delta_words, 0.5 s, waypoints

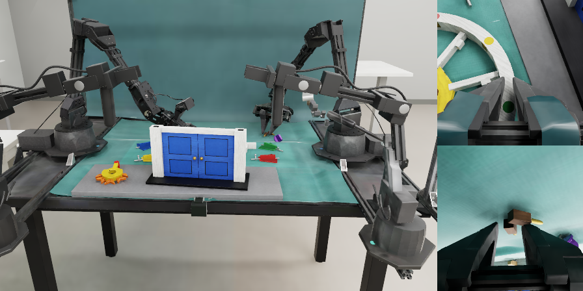R 192 474 1371, -31 82 -48, 84 0 -55, 23. L -57 445 1079, 78 58 -26, -32 0 -95, 7. Camera 477, 0 36 93, 100 0 0

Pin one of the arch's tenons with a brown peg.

R right 0 tipaway 0 close 23 L left 5 down 10 away 3 tipaway 1 tipleft 2 close 1
